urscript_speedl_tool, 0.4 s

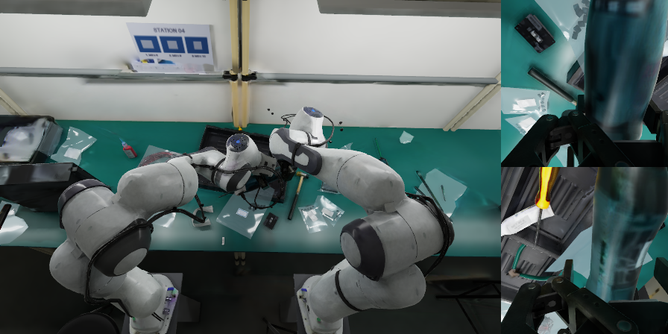R 125 976 536, -26 96 -13, 42 -1 -91, 82. L 70 984 510, 27 95 13, -41 0 91, 58. Camera 1189, 2 87 50, 100 -2 0

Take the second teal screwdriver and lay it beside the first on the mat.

speedl(in_tool([-0.001, 0.001, 0.002, 0.00, 0.00, -0.01]), a=5) # right
rq_move(19) # right
speedl(in_tool([-0.002, -0.002, 0.001, 0.00, 0.00, 0.00]), a=5) # left
rq_move(203) # left
